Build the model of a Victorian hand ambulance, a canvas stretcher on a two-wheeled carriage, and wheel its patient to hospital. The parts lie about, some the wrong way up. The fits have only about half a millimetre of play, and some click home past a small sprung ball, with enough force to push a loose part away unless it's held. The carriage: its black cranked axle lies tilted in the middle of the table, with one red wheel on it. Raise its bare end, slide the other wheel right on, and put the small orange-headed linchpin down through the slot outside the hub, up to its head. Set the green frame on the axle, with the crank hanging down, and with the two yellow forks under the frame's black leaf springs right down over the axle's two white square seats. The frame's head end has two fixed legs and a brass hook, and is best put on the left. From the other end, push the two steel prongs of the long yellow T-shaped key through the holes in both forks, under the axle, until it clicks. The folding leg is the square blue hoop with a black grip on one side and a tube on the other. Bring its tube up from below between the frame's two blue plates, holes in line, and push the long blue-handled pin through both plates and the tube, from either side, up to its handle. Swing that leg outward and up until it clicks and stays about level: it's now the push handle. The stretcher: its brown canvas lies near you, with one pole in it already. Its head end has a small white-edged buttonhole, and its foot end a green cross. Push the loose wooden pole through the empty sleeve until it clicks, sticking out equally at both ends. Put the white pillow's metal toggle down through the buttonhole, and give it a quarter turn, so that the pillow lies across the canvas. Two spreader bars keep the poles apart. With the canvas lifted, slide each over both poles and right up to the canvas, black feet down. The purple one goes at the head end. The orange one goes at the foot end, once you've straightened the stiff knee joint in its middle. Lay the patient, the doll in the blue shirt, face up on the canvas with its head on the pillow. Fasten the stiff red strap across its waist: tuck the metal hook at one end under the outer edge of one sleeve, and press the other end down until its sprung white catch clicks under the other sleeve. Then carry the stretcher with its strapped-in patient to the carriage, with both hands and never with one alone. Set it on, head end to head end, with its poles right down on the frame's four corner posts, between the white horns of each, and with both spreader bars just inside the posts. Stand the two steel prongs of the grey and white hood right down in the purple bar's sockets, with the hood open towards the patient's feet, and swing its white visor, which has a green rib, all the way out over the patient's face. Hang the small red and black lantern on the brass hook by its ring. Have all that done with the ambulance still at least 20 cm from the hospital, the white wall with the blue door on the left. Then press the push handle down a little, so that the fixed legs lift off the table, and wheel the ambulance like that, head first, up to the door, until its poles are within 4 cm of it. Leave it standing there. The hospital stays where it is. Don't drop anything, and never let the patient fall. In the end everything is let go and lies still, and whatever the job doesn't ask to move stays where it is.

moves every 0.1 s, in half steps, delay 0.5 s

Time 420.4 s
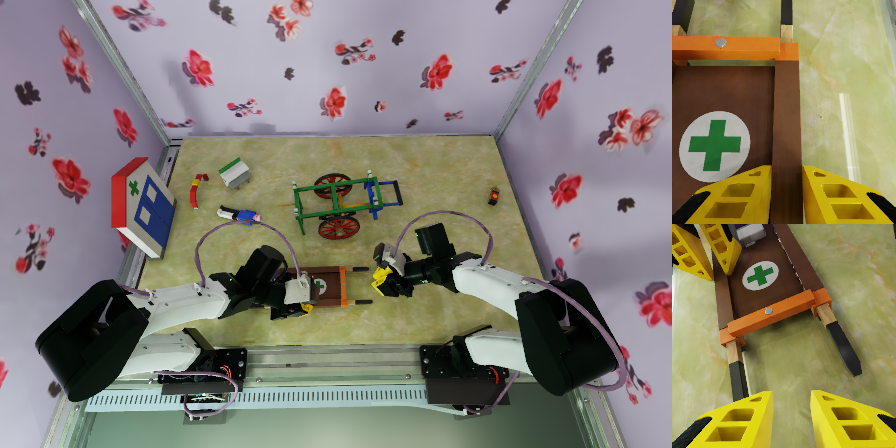C559 R528698325416555502512516598021 L488704312571571503503501400017

R497482499512494512500 L497506497
R497484499509496511500 L497506497
R500488500506498508500 L497506497
R500492500504498505500 L497506497
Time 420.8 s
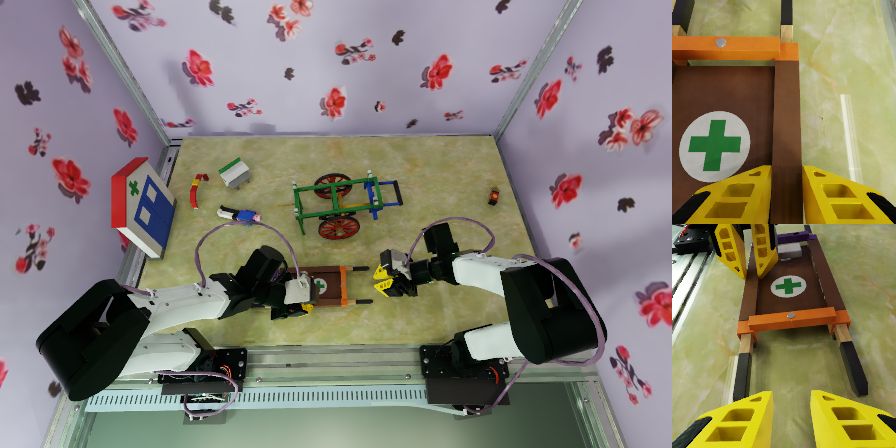C559 R527697324412547497499505600021 L488704312571570503503501400017

R501496497 L497506497
L497506497
L497504497
L497504499
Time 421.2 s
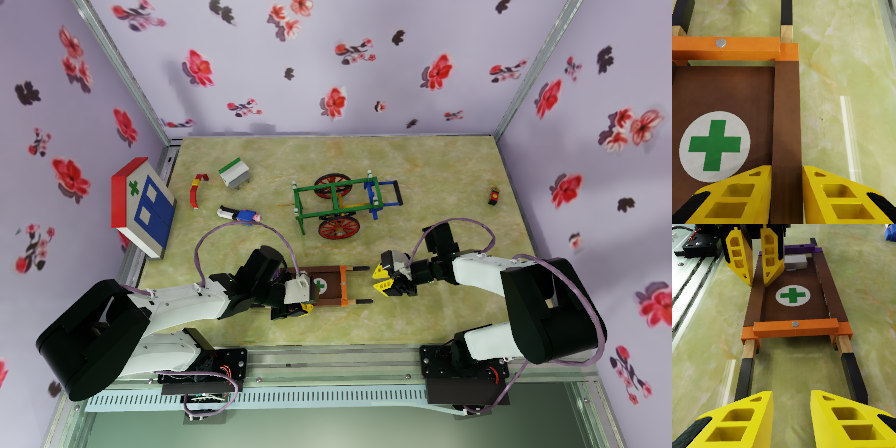C559 R527695324410543496496501600021 L488704312572570503503501400017

L497504497
R501504497 L497504497
R501504497 L497504499
R501504497 L497504499
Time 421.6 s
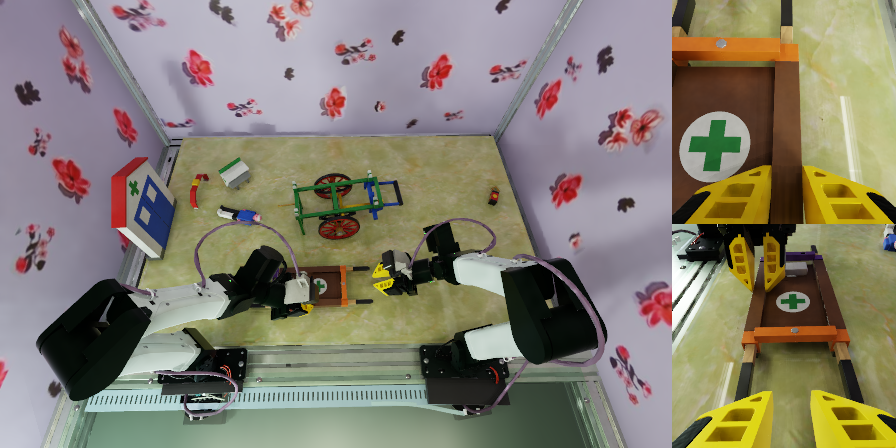C559 R527695324409542496496500600021 L488704312572570503503501400017

R501504497 L497504499
L497502499
L497502499
L497502499
L497502499498500501514
L497502499498500501514
L499502498498500501512
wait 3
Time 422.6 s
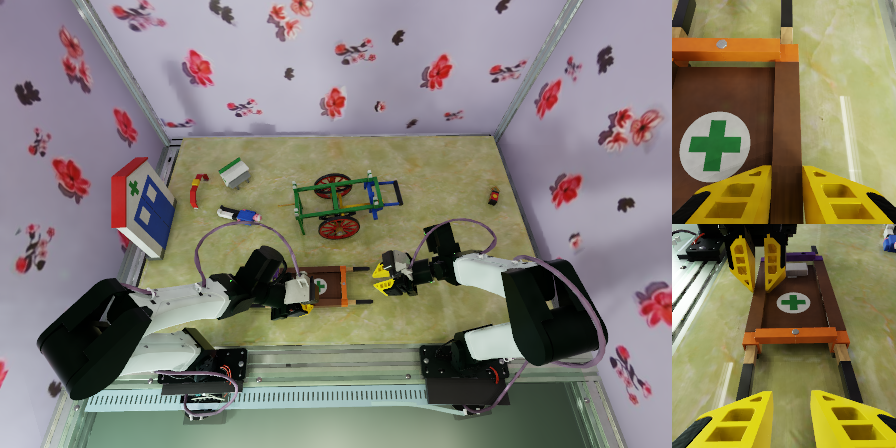C559 R527695324409542496496500600021 L488705312572570503503501400017

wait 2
L479480498
L459462497499498503500
L447438514492482502500
L451420527487470500500
L457418546478452499500
L458422557469438499500
